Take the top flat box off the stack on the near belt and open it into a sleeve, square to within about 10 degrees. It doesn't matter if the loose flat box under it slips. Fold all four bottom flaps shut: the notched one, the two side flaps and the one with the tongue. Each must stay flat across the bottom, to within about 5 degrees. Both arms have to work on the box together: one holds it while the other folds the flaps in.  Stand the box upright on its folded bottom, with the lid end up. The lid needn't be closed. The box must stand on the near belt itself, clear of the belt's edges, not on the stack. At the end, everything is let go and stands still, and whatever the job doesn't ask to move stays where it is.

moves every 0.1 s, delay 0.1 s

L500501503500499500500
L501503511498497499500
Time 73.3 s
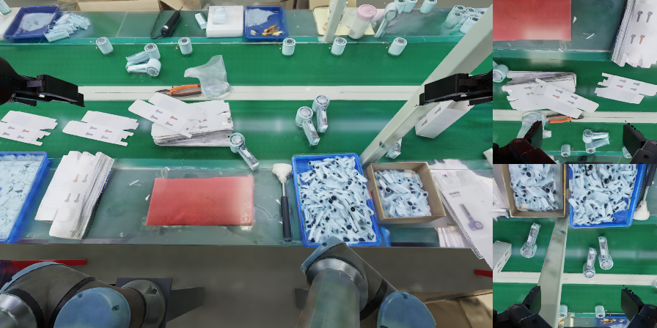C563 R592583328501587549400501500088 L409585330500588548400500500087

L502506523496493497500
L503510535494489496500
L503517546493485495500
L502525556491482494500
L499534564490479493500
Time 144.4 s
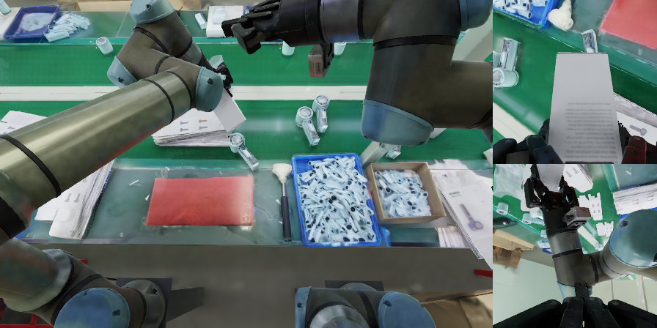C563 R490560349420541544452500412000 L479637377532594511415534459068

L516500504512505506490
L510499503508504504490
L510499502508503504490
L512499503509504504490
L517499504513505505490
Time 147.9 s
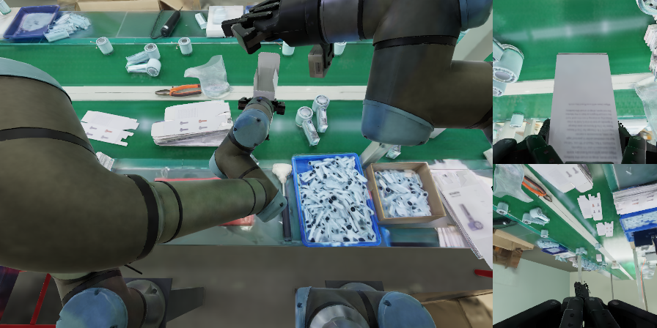C563 R490560349420541544452500412000 L514648388514558580402500517068

L505507502
L505507501
L505507501
L505506501
L504505501
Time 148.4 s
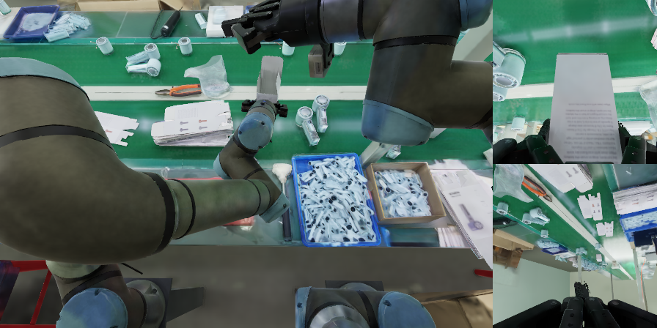C563 R490560349420541544452500412000 L517651389514558580402500518068

L503504501
L503504501
L503504501
L502504500
L502503500
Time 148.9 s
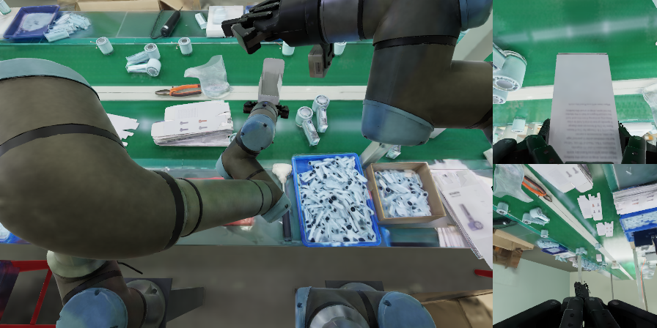C563 R490560349420541544452500412000 L518653389514558580402500518068

L502503500
L502503501
L502503501
L502503501
L501503500
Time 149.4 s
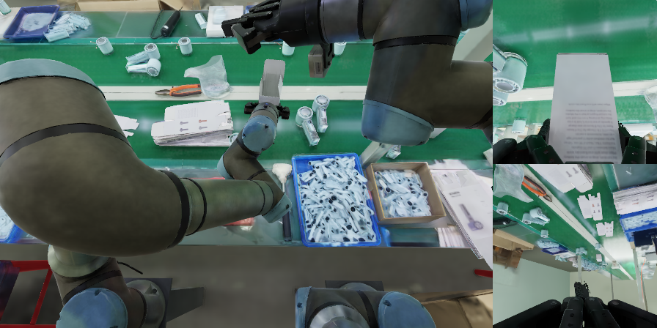C563 R490560349420541544452500412000 L519655389514558580402500518068

L501502500
L501502500
L502503500
L502503500
L502502501
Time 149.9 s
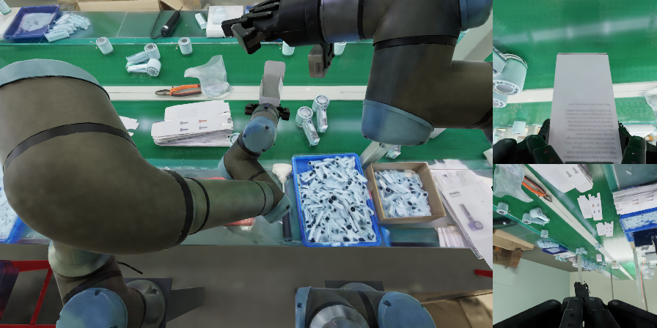C563 R490560349420541544452500412000 L519656389514558580402500518068

L501502501
L501502501
hold
hold
hold
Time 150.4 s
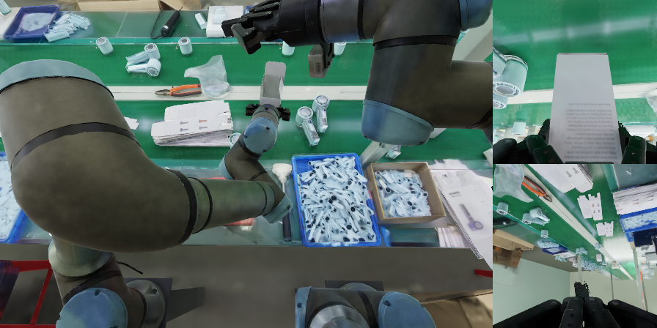C563 R490560349420541544452500412000 L519657390514558580402500518068

hold
L501511500
L501531500
L500539500
L499526499
L500508499
hold
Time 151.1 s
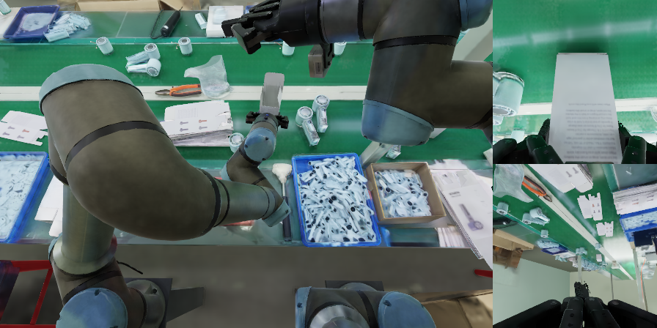C563 R490560349420541544452500412000 L520667390515558580402500518068

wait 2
L500501500
hold
L500503500
L500503500
L500503500
L500503500
L500503500
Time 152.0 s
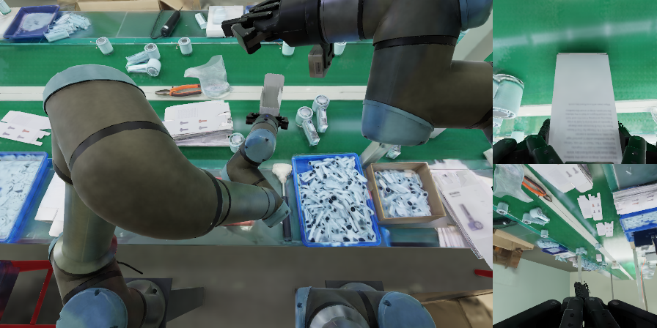C563 R490560349420541544452500412000 L520668390514558580402500518068

L500503500
L500503500
L500503500
L500503500
L500503500
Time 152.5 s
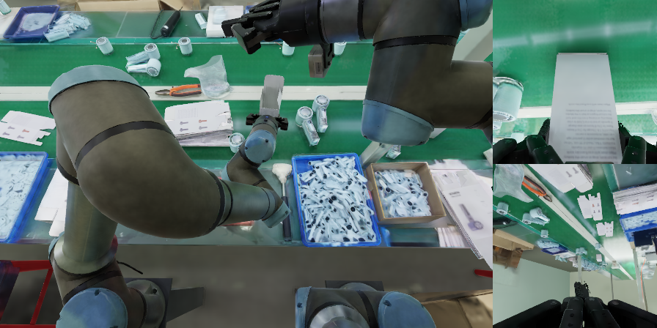C563 R490560349420541544452500412000 L520669389514558580402500518068

L500503500
L500504500
L500500500
hold
hold
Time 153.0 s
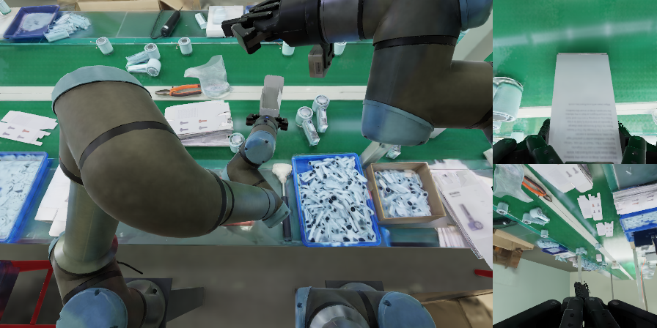C563 R490560349420541544452500412000 L520670390514558580402500518068

hold
hold
L500499500500500500520
L500499500500500500520
L500499500500500500520
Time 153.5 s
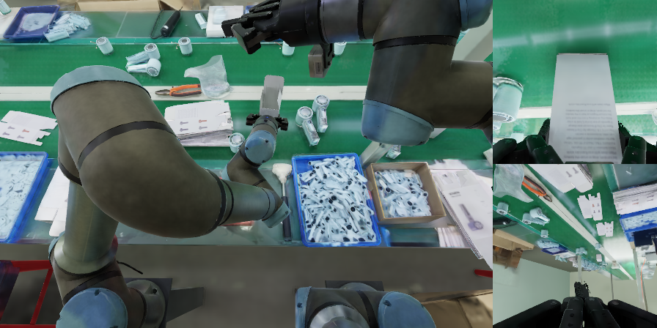C563 R490560349420541544452500412000 L520670390514558580402500518070

L500499500500500500515
hold
hold
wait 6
L497487485
L494473470
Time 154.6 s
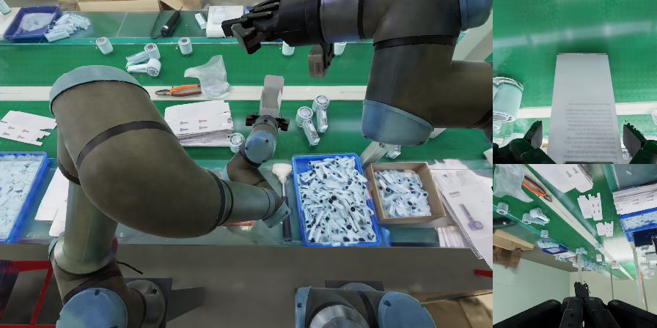C563 R490560349420541544452500412000 L520669389514558580402500518088

L493463459
L493464460
L493464460
L492464460
L495477474
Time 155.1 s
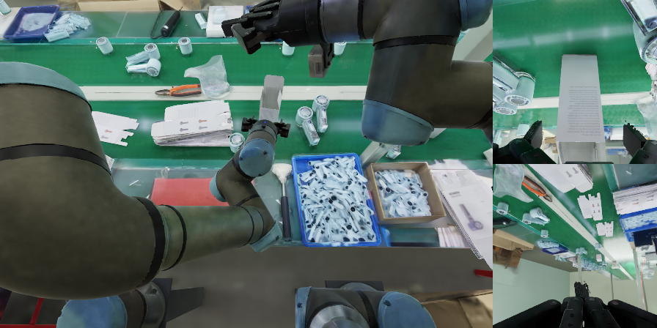C563 R490560349420541544452500412000 L516654372514558580402500518088

L498491489
hold
hold
hold
hold
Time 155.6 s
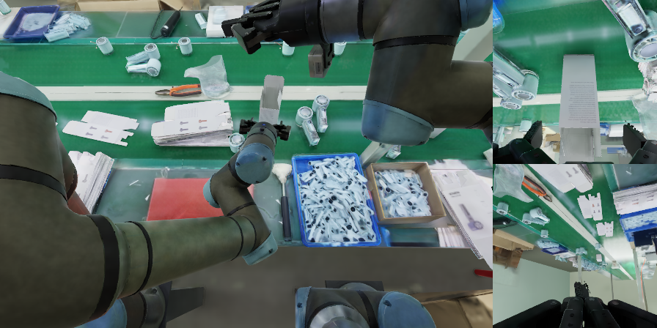C563 R490560349420541544452500412000 L516649367514558580402500518088

hold
hold
hold
hold
hold
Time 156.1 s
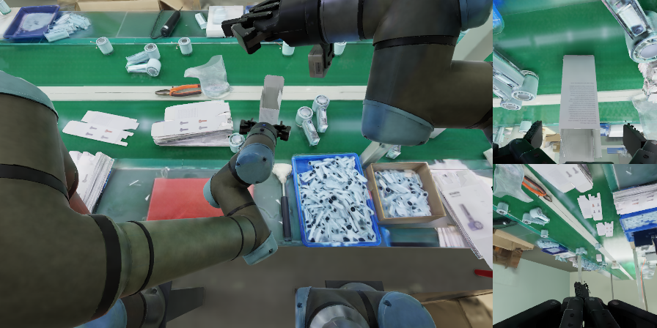C563 R490560349420541544452500412000 L516649367514558580402500518088

hold
hold
hold
hold
hold
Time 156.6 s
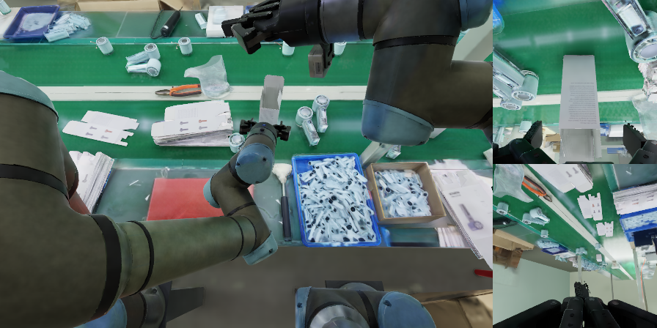C563 R490560349420541544452500412000 L516649367514558580402500518088

done
